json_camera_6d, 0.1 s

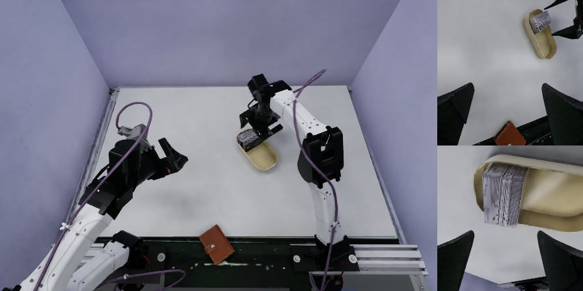R 124 -46 959, -4 38 92, 58 76 -29, 81. L -141 49 772, 41 -39 82, 80 -27 -53, 86. Camera 885, -2 -53 -84
{"right": {"position": [0.124, -0.046, 0.959], "rotation": [0.813, -0.526, 0.250, 0.581, 0.760, -0.292], "gripper": 0.081}, "left": {"position": [-0.141, 0.049, 0.772], "rotation": [-0.429, -0.880, -0.202, 0.804, -0.271, -0.528], "gripper": 0.086}}

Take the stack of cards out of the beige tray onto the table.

{"right": {"position": [0.126, -0.047, 0.962], "rotation": [0.838, -0.473, 0.270, 0.544, 0.761, -0.353], "gripper": 0.080}, "left": {"position": [-0.141, 0.049, 0.772], "rotation": [-0.429, -0.880, -0.202, 0.804, -0.271, -0.529], "gripper": 0.086}}
